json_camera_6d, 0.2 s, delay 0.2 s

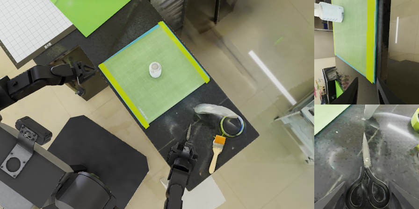R 116 177 1235, 22 -55 81, 95 30 -6, 61. L -275 -142 1295, 79 -16 59, -45 49 74, 27. Camera 1288, 0 -18 -98
{"right": {"position": [0.116, 0.177, 1.235], "rotation": [0.212, -0.783, -0.585, 0.953, 0.299, -0.056], "gripper": 0.061}, "left": {"position": [-0.275, -0.142, 1.295], "rotation": [0.410, 0.854, -0.320, -0.450, 0.495, 0.743], "gripper": 0.027}}

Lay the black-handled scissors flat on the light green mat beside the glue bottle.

{"right": {"position": [0.068, 0.129, 1.240], "rotation": [0.157, -0.788, -0.596, 0.973, 0.226, -0.043], "gripper": 0.046}, "left": {"position": [-0.275, -0.142, 1.295], "rotation": [0.409, 0.854, -0.321, -0.450, 0.495, 0.743], "gripper": 0.028}}
